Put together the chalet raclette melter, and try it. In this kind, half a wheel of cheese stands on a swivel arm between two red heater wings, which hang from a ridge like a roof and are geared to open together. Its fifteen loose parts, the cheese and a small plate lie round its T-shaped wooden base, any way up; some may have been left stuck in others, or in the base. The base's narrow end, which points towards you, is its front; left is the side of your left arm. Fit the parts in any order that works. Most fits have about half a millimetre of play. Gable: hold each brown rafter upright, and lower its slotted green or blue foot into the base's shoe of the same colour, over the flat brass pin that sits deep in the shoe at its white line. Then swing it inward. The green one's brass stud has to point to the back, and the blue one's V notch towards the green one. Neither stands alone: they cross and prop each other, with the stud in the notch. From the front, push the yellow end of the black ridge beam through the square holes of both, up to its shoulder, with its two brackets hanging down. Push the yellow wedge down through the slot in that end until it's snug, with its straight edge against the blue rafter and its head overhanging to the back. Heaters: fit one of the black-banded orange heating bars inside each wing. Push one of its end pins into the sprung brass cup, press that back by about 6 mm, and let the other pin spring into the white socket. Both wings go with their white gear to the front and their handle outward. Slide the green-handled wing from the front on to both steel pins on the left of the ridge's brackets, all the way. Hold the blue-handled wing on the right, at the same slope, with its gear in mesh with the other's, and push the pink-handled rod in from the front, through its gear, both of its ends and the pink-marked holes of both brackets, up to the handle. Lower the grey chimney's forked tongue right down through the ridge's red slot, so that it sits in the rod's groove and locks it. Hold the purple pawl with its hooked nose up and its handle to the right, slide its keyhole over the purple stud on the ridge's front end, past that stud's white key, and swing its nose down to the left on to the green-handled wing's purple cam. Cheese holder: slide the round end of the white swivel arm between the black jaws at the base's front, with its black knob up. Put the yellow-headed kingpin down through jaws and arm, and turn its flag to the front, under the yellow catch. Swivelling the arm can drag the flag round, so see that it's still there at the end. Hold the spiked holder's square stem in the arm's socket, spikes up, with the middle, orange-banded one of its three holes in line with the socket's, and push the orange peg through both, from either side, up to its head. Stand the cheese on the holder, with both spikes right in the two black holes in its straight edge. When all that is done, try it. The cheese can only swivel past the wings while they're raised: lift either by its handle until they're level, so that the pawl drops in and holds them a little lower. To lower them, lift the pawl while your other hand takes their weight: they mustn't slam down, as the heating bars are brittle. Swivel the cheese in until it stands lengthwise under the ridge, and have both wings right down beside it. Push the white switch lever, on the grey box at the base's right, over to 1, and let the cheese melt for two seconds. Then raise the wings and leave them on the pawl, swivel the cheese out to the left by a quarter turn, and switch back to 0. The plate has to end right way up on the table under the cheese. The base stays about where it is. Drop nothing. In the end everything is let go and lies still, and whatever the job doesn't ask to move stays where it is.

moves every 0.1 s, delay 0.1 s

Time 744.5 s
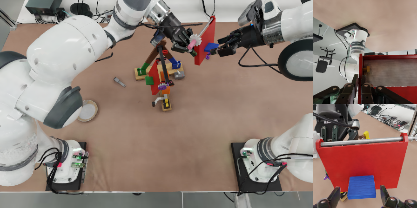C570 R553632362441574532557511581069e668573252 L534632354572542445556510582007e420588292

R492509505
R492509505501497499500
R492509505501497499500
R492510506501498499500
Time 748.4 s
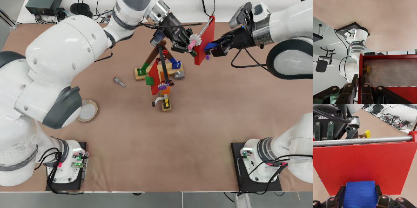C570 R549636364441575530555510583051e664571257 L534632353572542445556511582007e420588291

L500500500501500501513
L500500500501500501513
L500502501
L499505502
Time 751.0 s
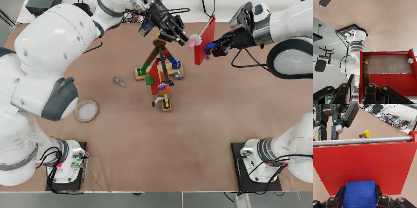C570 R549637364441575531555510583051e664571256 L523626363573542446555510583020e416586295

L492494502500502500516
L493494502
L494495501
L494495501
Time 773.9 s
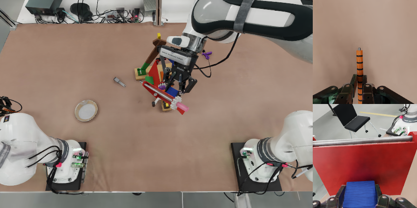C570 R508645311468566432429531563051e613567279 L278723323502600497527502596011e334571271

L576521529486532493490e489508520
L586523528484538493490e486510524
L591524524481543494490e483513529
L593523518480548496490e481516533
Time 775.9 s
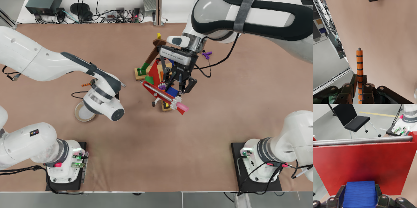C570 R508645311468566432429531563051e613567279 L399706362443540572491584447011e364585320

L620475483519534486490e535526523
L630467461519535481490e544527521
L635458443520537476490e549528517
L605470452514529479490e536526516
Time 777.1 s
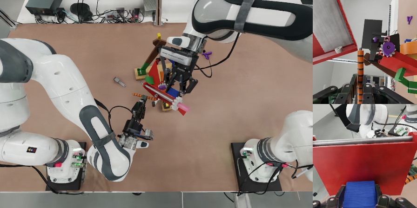C570 R509644310469565431428532562051e613567279 L481662318534490593516599505011e398594320

R497506507502502499490 L533470433496517477490e531523500
R499505504 L521485455494512484490e522521503
R499504502 L514499476493507489490e514520507
R499504502 L511507489492505492490
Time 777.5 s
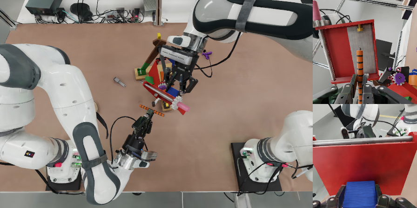C570 R508644311468565431429531563051e614567279 L488651300546480586533594505011e406595317

R499504502 L509510494492504494490
R499503502 L509510495492503494490
R499503503 L509510495493503495490
R499503503 L509511495493503495490
R499503503 L509511495493503495490
R499503503 L509511495493503495490
R499503502 L509511495493503495490
R499503502 L509511494493503495490
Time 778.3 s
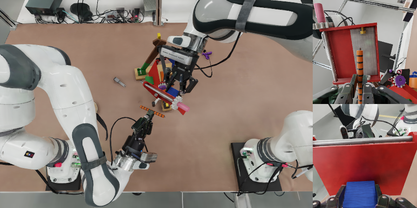C570 R508644311468565431429531563051e614567279 L488650299547479586535594504011e406595317

R499503502 L508511495493503496490
R499502502 L506511496494502498490
R499502502 L505508497495501498490
R499501502 L505507497496501498490
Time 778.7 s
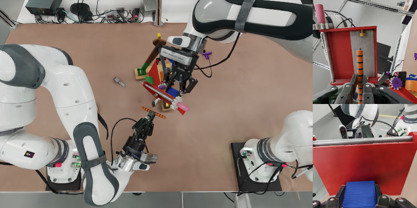C570 R508645311468565431429531563051e614567279 L489651298548480586537593500011e407598318

R499501502 L505505497496501498490
R499501502 L505505497497501498490
R499501502 L505505497497501498490
R499501502 L505505497497501498490
R499501502 L506505497497501498490
R499501502 L506506497497501498490
L505506497497501499490
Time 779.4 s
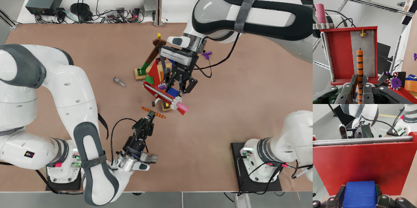C570 R508645311468566432429531563051e613567279 L489651298548481586538592500011e407598318

L505505497
L505504497
L505503497
L505503497
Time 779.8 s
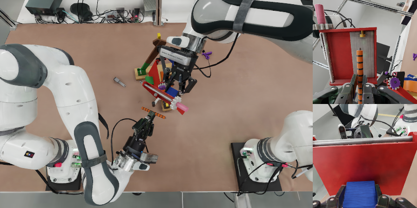C570 R508645311468566432429531563051e613567279 L489652298548481586538592499011e407599319

L504503498
L508502503
L511500508
L513499511
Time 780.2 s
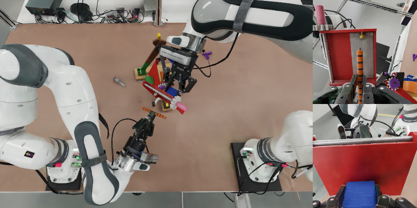C570 R508645312468566432429531564051e613567279 L490652298548481586539592499011e407599319

L512501510
L512501510
L511500509e490490499
L511500509e489489497
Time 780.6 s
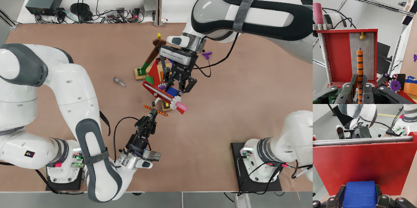C570 R508645312468566432429531564051e613567279 L492651301547481587540592498011e406599320

L511498510
L511496510
L511495509
L510494506
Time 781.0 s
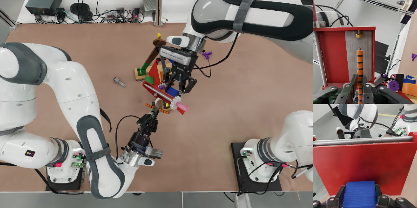C570 R508645311468566432429531563051e613567279 L493652303546484587540592496011e405599321

L508493503502503501490
L507493501503503501490
L507493501503503501490
L506493500503503501490
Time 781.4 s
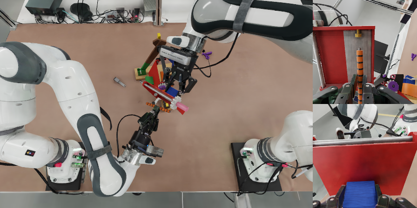C570 R508645311468566432429531563051e613567279 L494653304546484587540592496011e404599321

L506493500503503501490
L506493501503503501490
L506493501503503501490
L506493501503503501490
L506493501503503501490
L506493501503503501490
L505493501503502501490
L503493500503501501490
L502494498
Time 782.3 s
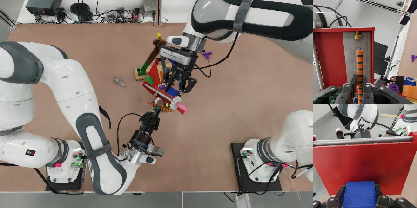C570 R508645311468566432429531563051e613567279 L495652305547483587539592496011e403598320

L501496497
L501498497
L501499497
L501499497
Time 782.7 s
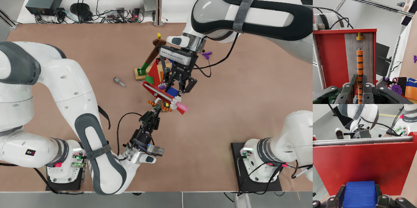C570 R508645311468566432429531563051e613567279 L496651305548482586539592498011e403596320

L505498501
L508497503
L510495506501501500490
L508495505e496491494
L506496506e496490493
L506496506
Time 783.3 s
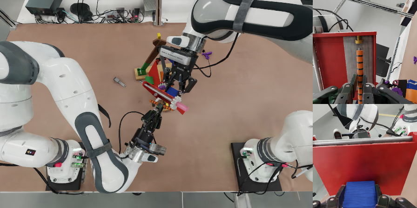C570 R508645311468566432429531563051e613567279 L498650306548482586539592497011e402595319

L507496506501500499490
L507497507
L506498506
L504500505e500493493
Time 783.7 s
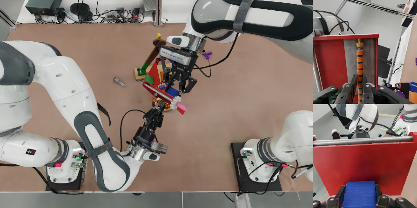C570 R508645311468566432429531563051e613567279 L500649307549481585539592498011e401593318

L502501504e500494494
L501502503
L500502503
L499503503
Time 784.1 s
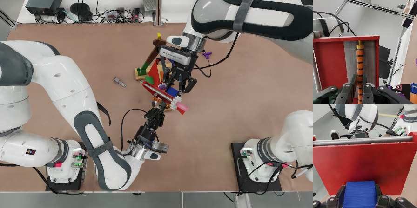C570 R508645311468566432429531563051e613567279 L501648308549480585539592499011e401592317

L499503503
L499503503
L499503503
L499503503
L499503503
L499503502
L499503501
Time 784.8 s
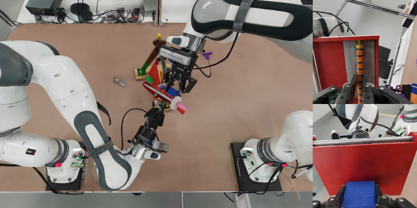C570 R508645311468566432429531563051e613567279 L501648308549480585539592499011e401592317

L499502500
hold
hold
L499502500498498499490
L499502501497496499490
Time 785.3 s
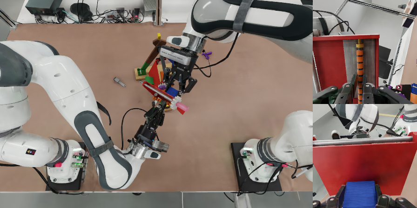C570 R508645311468566432429531563051e613567279 L501648309549480585540592499011e401592317

L500502500498496499490
L501501498499497499490
L500501496
L499501497
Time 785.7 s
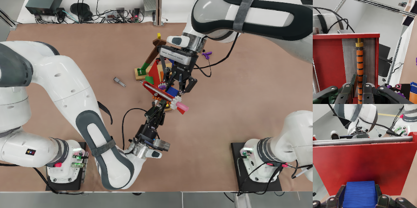C570 R508645312468566432429531563051e613567279 L501649309547481586540591498011e401592317

L498501497
L497501497
L497501497
L497501498
L497501498
L497501498
L497501498
L497501498
L498501498
L499501498
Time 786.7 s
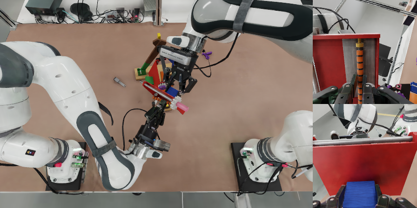C570 R508645311468566432429531563051e613567279 L501649309546481587541591498011e402592316

L499502498
L499503499
L499503500
L499503500
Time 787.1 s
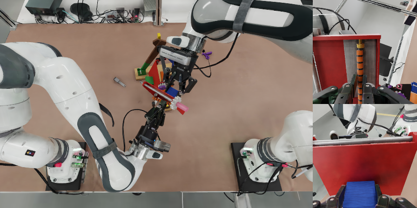C570 R508645311468566432429531563051e613567279 L501648309546480587541591499011e403592316

L499503500
L498503499499501501490
L498503499
L498503499
L498503499
L498503499
L498503499
L499503499
L499502500
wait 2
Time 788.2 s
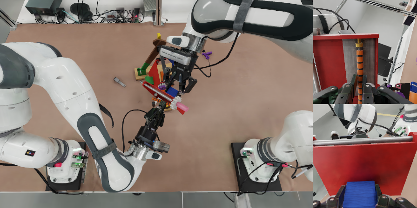C570 R508645311468566432429531563051e613567279 L500649308546481586541591499011e403592316

hold
L500500502
L501500503499499500490
L501500502
L501500502
L502500501
L502500501
L502501501
L502501501
L502500501
L502500501
L502500501
L502500501
L502500500
L503500500
L504499499
L505499498499500500490
L506499498
L506499497
